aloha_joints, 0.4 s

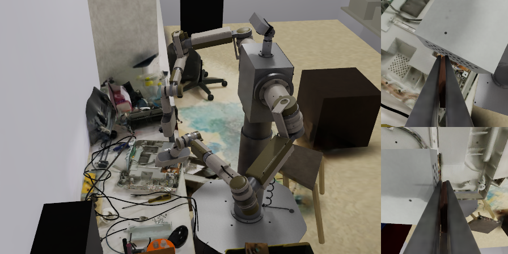R joints -13 84 -83 -95 -86 -91, 422 -49 99, -11 4 -99, -22 -97 -2, 0. L joints 22 48 -109 -72 48 7, 458 121 89, 17 -53 -83, -96 -28 -2, 0. Camera 502 1559 1296, -9 -82 -56, -99 11 0
[0.387, 0.835, -1.902, -1.261, 0.836, 0.125, 0.00, -0.219, 1.459, -1.448, -1.667, -1.504, -1.583, 0.00]

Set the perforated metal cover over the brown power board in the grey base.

[0.482, 0.808, -1.943, -1.072, 0.755, 0.072, 0.00, -0.280, 1.455, -1.520, -1.814, -1.499, -1.521, 0.00]
